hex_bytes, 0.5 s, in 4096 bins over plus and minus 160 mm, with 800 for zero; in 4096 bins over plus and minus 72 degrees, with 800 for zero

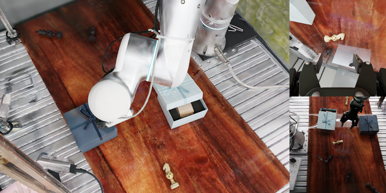R -42 882 534, 6 78 62, -90 31 -30, 65. Camera 1007, 2 89 46, 100 -2 0

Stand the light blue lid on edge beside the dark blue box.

A516CB8FC9BC6A533489C
